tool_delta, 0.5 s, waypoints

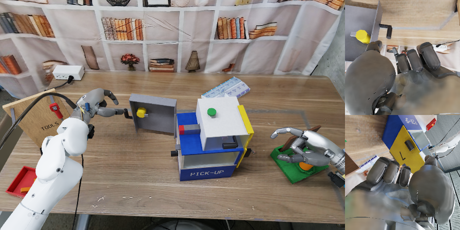R 315 573 333, -93 37 -1, 1 -1 -100, 58, tips -64 -122 239, -60 -192 240, -21 -135 138, -1 -137 134, 13 -143 127. L -195 602 517, 45 84 32, -58 0 81, 34, tips -66 143 218, -65 187 218, -33 154 123, -15 157 118, 1 164 112. Camera 789, 0 78 63, 100 0 0

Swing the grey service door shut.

R506494483501500500502t500500500i500501500 L509509521499498497502t500500500i500500500
